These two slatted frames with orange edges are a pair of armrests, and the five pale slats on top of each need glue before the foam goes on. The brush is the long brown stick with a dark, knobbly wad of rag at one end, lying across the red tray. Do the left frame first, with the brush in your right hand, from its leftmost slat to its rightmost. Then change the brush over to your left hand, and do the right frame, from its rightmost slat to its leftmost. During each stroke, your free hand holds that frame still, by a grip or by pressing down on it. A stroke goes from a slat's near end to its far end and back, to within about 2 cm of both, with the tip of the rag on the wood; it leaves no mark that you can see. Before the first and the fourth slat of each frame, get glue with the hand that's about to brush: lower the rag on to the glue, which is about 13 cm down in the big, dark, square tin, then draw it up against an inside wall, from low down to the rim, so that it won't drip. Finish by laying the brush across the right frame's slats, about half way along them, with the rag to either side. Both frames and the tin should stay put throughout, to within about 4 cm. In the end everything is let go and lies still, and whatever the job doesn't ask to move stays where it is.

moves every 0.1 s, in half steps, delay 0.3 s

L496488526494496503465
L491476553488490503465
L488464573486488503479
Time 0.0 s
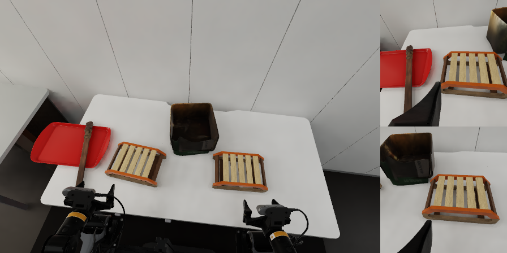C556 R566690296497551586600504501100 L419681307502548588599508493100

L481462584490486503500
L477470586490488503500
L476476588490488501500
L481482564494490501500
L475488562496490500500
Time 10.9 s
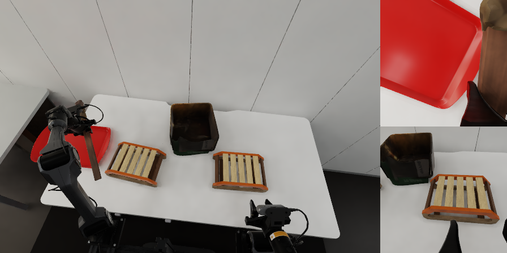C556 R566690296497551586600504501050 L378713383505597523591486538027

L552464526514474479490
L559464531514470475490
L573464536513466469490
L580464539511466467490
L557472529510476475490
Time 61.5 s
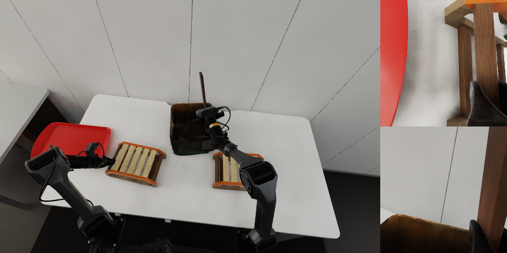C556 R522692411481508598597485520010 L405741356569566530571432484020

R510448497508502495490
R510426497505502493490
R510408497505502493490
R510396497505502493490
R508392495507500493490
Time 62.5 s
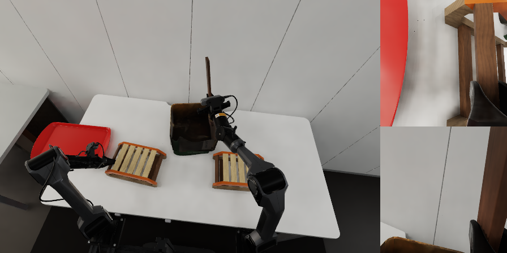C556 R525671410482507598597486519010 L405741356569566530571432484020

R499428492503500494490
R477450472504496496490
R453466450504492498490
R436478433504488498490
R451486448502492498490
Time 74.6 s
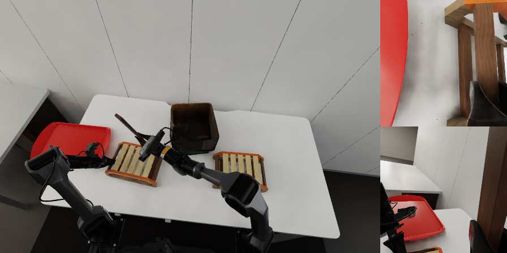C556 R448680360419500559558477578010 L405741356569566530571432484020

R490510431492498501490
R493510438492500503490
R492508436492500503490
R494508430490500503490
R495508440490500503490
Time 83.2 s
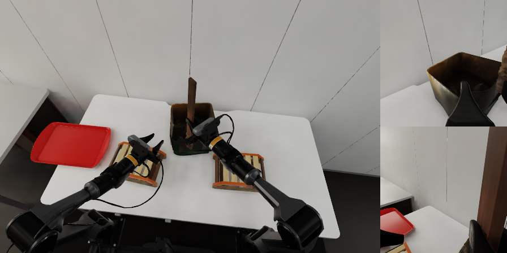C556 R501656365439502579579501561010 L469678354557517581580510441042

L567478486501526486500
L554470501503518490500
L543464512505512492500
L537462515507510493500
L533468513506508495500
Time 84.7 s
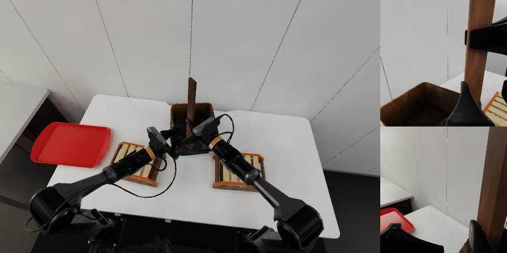C556 R501656365439502579579501561010 L492668355577502564564500423042

L506488499
L504488500
L502492500
L502494500
L502496500
L500496500
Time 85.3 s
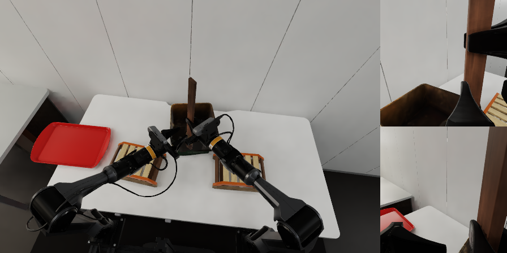C556 R501656365439502579579501561010 L493667355577502563563500423042

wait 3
L517496515500500498514
L530496525500500498514
L537496529500500498507
L524498520
L520500516
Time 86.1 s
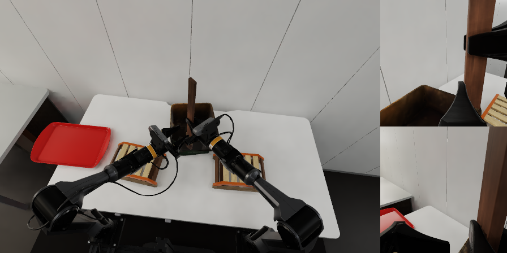C556 R501656365439502579579501561010 L495666356578501563563500422052

L518500517
L518500517
L515502515
L511504511
L511506511
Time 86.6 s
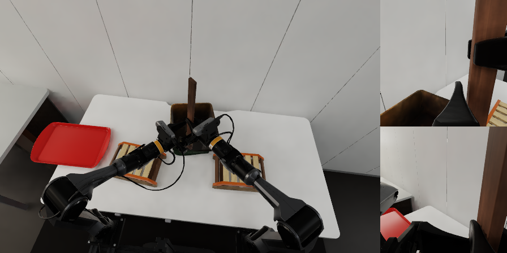C556 R501656365439502579579501561010 L500666360578500562562499422055

L511506511
L511506513
L509504511
L505504506
L502502502
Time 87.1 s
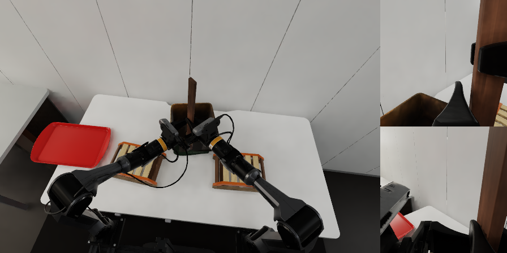C556 R501656365439502579579501561010 L503666363578500562562499422055

hold
hold
L500502502500500502460
L500502502500500502460
L500502502500500502460
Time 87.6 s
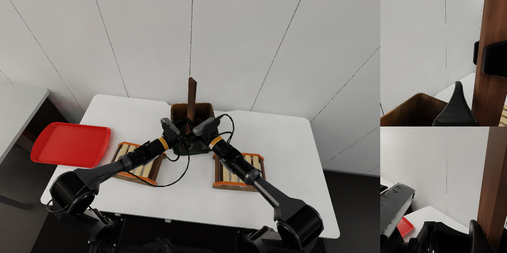C556 R501656365439502579579501561010 L504666364578500563563499422055

L504504498500500502474
L502504498500500502474
L502502498500502502474
L502502498
L502502498
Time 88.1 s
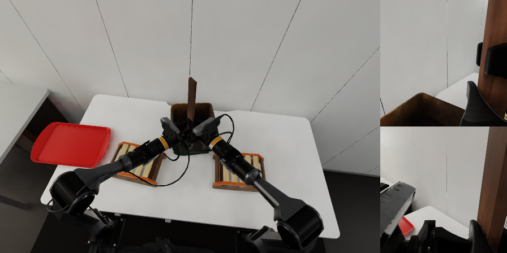C556 R501656365439502579579501561010 L504666364578500563563499423027

hold
hold
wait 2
R500500500500500500532 L502502498
R500500500500500500532
R516500480500500500524
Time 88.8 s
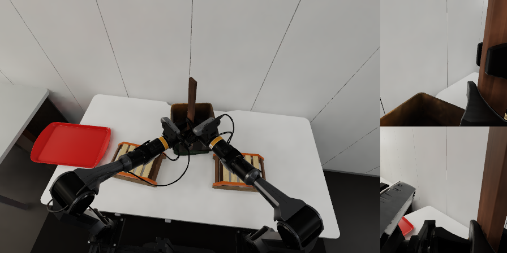C556 R501656365439502579579501561010 L504666364578501563563499422027

R531500461500500500506 L494498505
R552500447500504500500 L494496505
R566498446500512502500 L494496503
R574498447500516502500 L494496503
R553502465500512502500 L496496502
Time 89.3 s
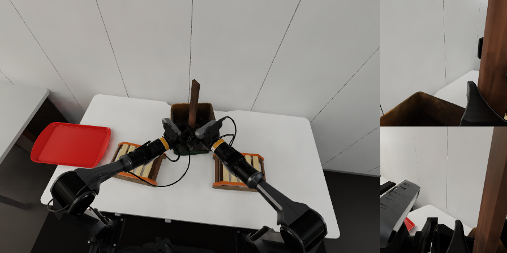C556 R503657362439502579579501561041 L505667363579502562562501421027

R555518485493516495500 L499486530
R562534499487518487500 L503478558
R568542502486522483500 L506474574
R571548504482522481500 L513474577502496498490
R573552506480522480500 L519476579504492498490
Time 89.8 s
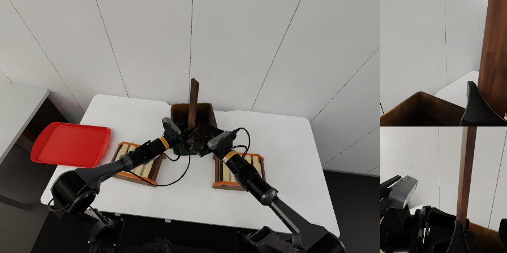C556 R515656354445502584584499555041 L505666366578501562562500422027

R571550506480520482500 L519476577504490500490
R573554504478518482500 L509474578506482497490
R574556502476518482500 L501472578506476495490
R570552500476518482500 L494474573508474495490
R570554498474516482500 L487480563504472496490
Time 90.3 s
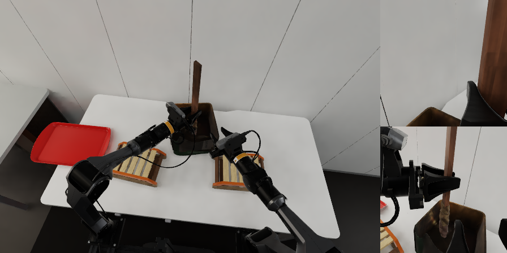C556 R528663355458515589590492544041 L508662380577498564564501423027

R574558496473516484500 L483488554502472496490
R572556494475514484500 L482490546500474498490
R569554490473512488500 L483496536498478498490
R569554486471512492500 L485500529498478500490
R569554484471512494500 L484502525496478500490
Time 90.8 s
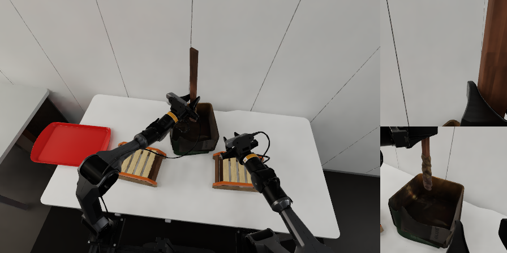C556 R543674355473534590594487533041 L506658394563493577577501437027

R569554482470512499500 L484508521494480503490
R567554480470512501500 L485512517492480505490
R564558478468510501500 L485514515490482505490
R541540484478506502500 L493510509494488505490
R539540483478506506500 L494512505492490505490
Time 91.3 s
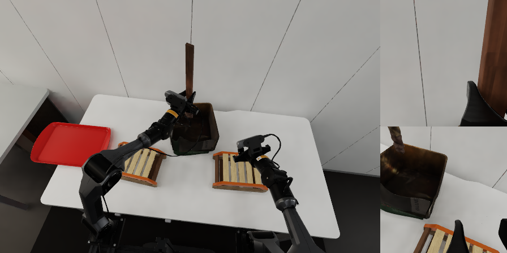C556 R560685353486553584596485525041 L501659401548495588588500452027

R546544480477508510500 L494516503490490505490
R558554477471510513500 L492522503488488505490
R537540483479506510500 L498516502490492503490
R534538481481506514500 L504506500494498503490
R542542476479508518500 L508498497
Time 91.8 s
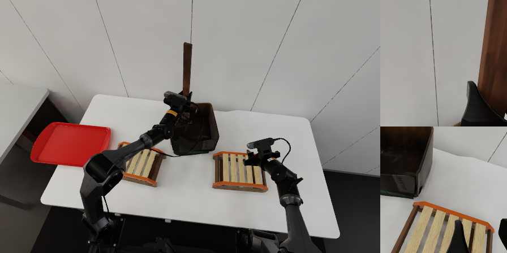C556 R572694349491566574597490520041 L497663403537501593593500463027

R550548472478510520500 L512494497
R549552468478510526500 L512492497
R551552467481512530500 L512492497
R542544472484510527500 L510496495
R540542470487510531500 L506498497
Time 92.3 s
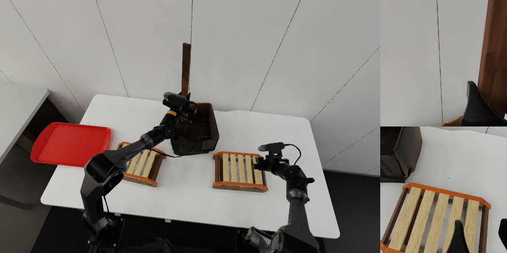C556 R582702345491575566599500515041 L496665404534505594594500466027

R541544468489512537500
R530534475493508533500
R534528477499512532500
R544526474503516534500
R536520479505514530500
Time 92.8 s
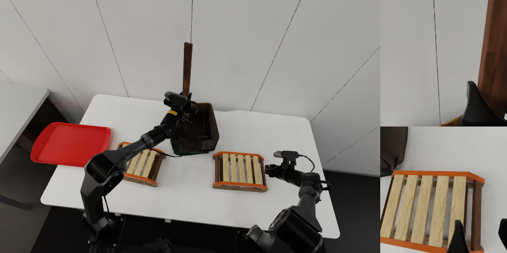C556 R595714337482580557598520502041 L497664404535505593594499465027

R519526482503508534500
R505534486501504540500
R493546493498498546500
R484546501496494545500
R482532506497494536500
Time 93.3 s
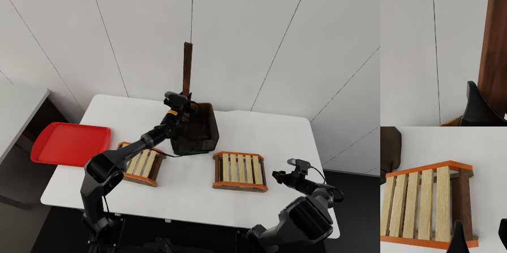C556 R603721332473576559592539492041 L497664404535505593594499465027

R486524503496494528500
R490518503498494522500
R492516501498496520500
R490514499498496518500
R490512497497494516500
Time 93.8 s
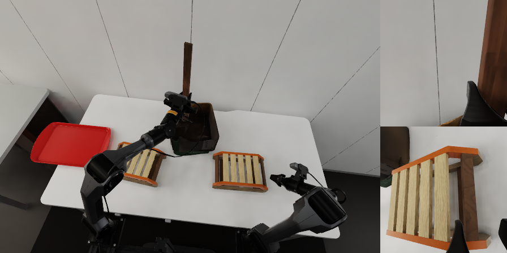C556 R603731332455571554581558491041 L497664404535505593594499465027

R490512497497494516500
R490510497497494516500
R490510497497496516500
R490506495497496512500
R490500495499496510500
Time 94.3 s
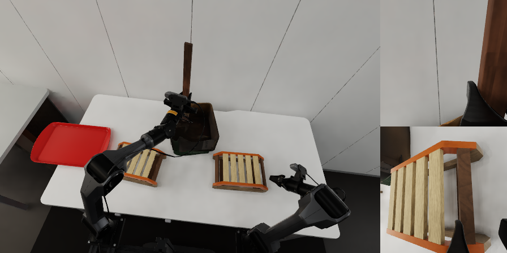C556 R603735332449569552577564492041 L497664404535505593594499465027

R490494497501498508500
R488492497501498508500
R488492497501498508500
R488492497501498508500
R490494497501498506500
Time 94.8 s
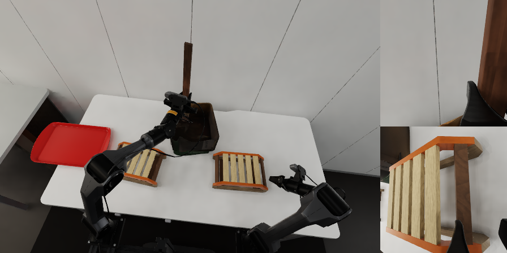C556 R603737332446568550575565491041 L497664404535505593594500465027

R494498499
hold
hold
hold
hold
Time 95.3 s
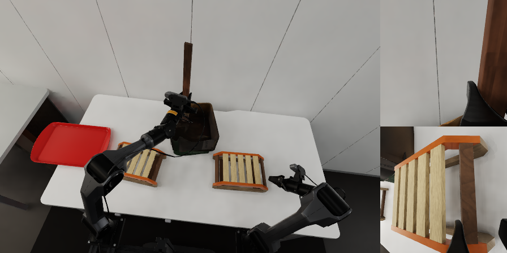C556 R602736332444566550573568492041 L497664404535505593594500465027

L500530502500496502490
L503560506500492504490
L503578508500490504490
L503590508498490504490
L501592508498490504490
L499586506500488502490
L497586506500488502490
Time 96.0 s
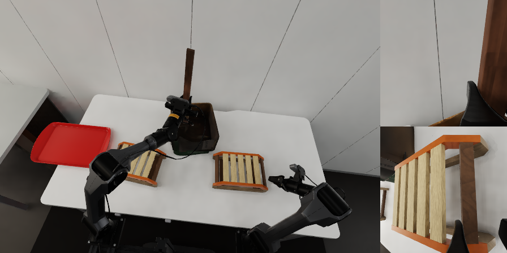C556 R602736332444566550573568492041 L498672405532506594595503468027

L497586506500488502490
L497576506500488502490
L496574504500490502490
L496574502500492500490
L496562502502494498490
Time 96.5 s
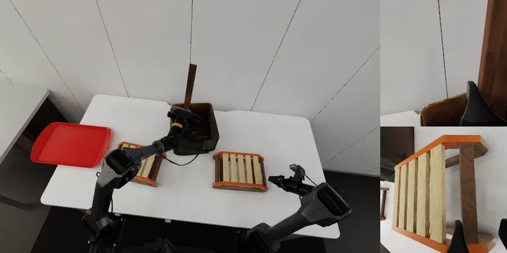C556 R602736332444566550573568492041 L498690406526508596596506474027

L496552500
L498530498
L498522496
L497502494496498502490
L497480492496496504490
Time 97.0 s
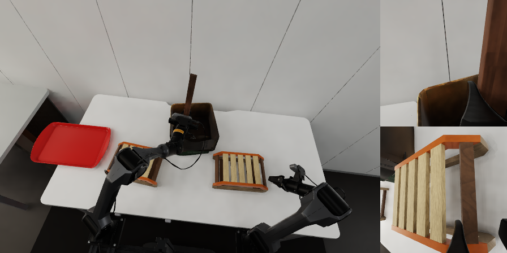C556 R602736332444566550573568492041 L498702407522508597597508478027

L483484485499490510490
L468486483503488514490
L454494484505488514490
L445498487505490510490
L455494492504492504490
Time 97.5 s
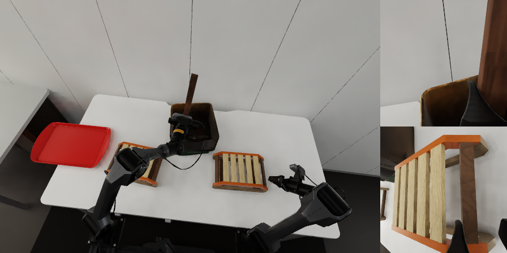C556 R602736332444566550573568492041 L497701406519508598597512480027

L470486497504494502490
L480466500504496500490
L482454500
L484434499
L484424499
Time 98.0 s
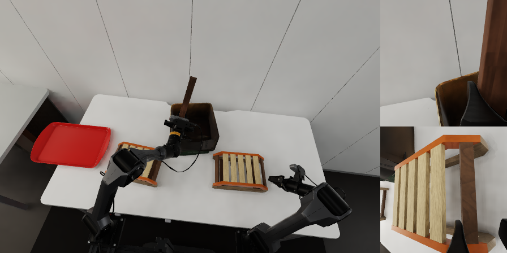C556 R602736332444566550573568492041 L492701404516508598597517483027

L484414499
L486408499
L486408501
L486412501
L488418499
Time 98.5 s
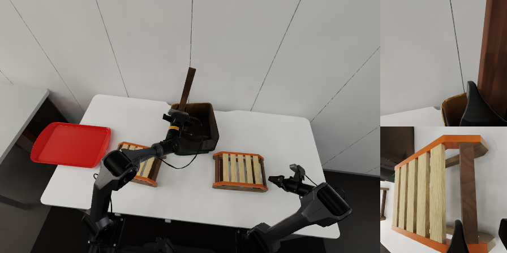C556 R602736332444566550573568492041 L492687404516507599597517483027

L488424499
L490432499
L494438499
L516458477500508498490
L538474454504520498490
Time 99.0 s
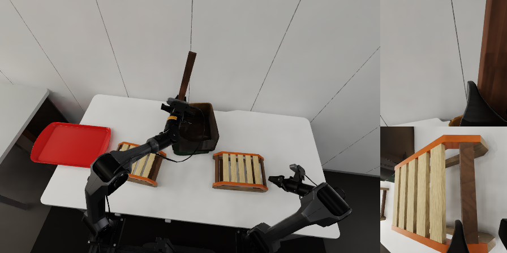C556 R602736332444566550573568492041 L491670404515506599597518484027

L549486443506526497490
L562496432506532497490
L566502430504532498490
L560502432504530498490
L560502432504530498490
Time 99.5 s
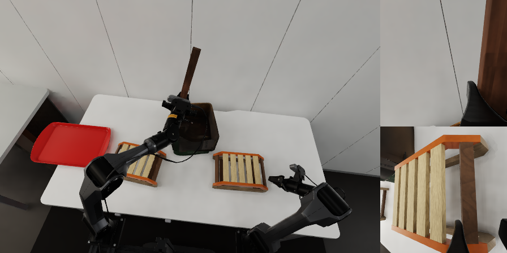C556 R602736332444566550573568492041 L495662399523503597595519477027

L560504430504532498490
L556504433502530498490
L558504433502532498490
L558504431502532496490
L554504433502530496490
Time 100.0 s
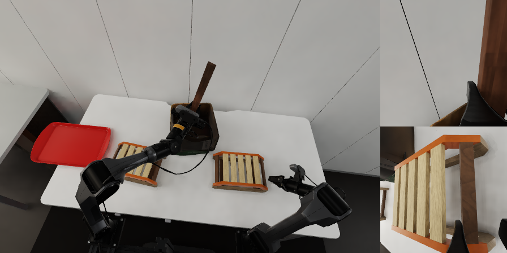C556 R602736332444566550573568492041 L508663386544500590588520457027

L554500431502530496490
L556498429502532496490
L550496433502530496490
L552496431502530496490
L554498431502532498490
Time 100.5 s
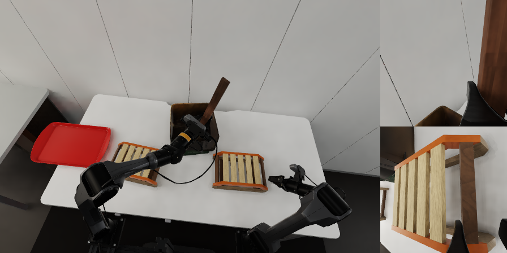C556 R602736332444566550573568492041 L520664373562498578577521440027

L551498435502530498490
L555510439500530500490
L559522441500530500490
L563528442498530500490
L564536446498528502490
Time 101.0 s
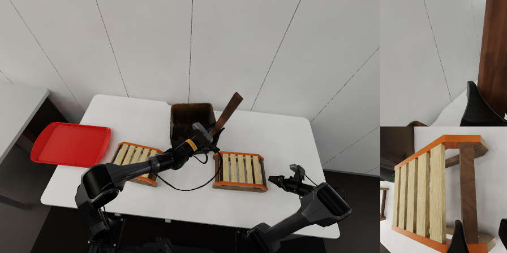C556 R602736332444566550573568492041 L531663360577495563563522425027

L566536448498528500490
L562534450498526500490
L562538452498526498490
L560540453498526498490
L556538455498524498490
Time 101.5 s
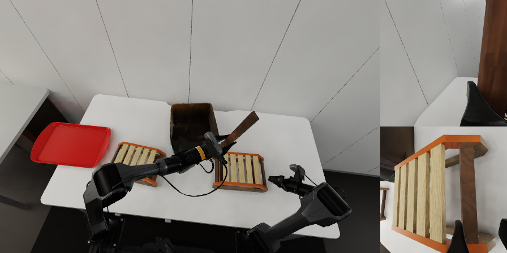C556 R602736332444566550573568492041 L544671350589498546545525414027

L539526466498518498490
L532520471498516496490
L528516475498514496490
L526514478496512496490
L524514478496512496490
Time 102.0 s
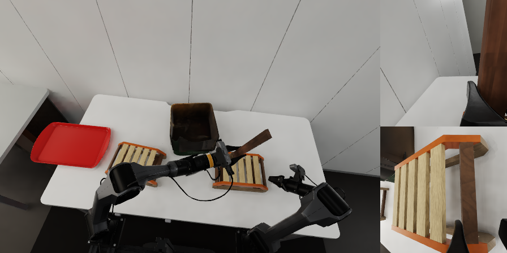C556 R602736332444566550573568492041 L554680342595501532531526408027

L520510480496510496490
L517508482498508496490
L515506485498508496490
L513504485498506496490
L513504485495506494490
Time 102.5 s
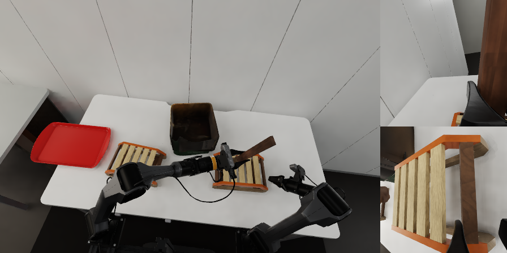C556 R602736332444566550573568492041 L559684339597502525524526406027

L513504485495506494490
L509500489495506494490
L505496492496504496490
L503494494496502496490
L502492496497502494490
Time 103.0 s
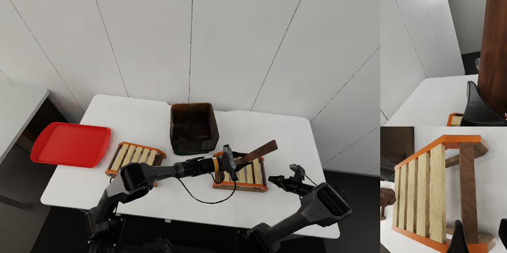C556 R602736332444566550573568492041 L561687337598503522521526406027

L502494496
L502494496
L500496496
hold
hold
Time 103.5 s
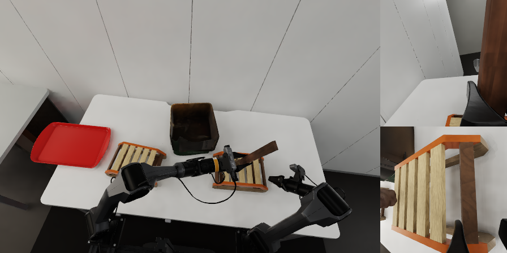C556 R602736332444566550573568492041 L561687337598502521520526405027

hold
hold
hold
hold
R489510507498498502500 L523502482498502500490
